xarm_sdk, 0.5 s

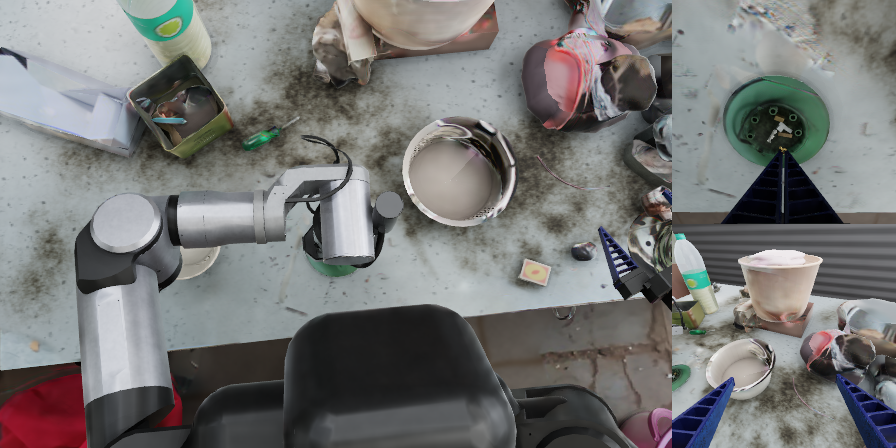R 248 -416 257, 89 37 -26, 39 -92 1, 103. L 266 -16 31, 0 1 -100, 0 -100 -1, 5. Camera 140 7 1026, 18 -2 -98, -10 -99 0
right.set_servo_cartesian([248.3, -416.3, 257.0, 177.6, -74.9, 25.0])
right.set_gripper_position(850)
left.set_servo_cartesian([266.3, -16.4, 31.0, -179.5, 0.2, 0.2])
left.set_gripper_position(38)

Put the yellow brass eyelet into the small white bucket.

left.set_servo_cartesian([285.1, 66.5, 103.8, -179.7, -0.2, 0.2])
left.set_gripper_position(0)
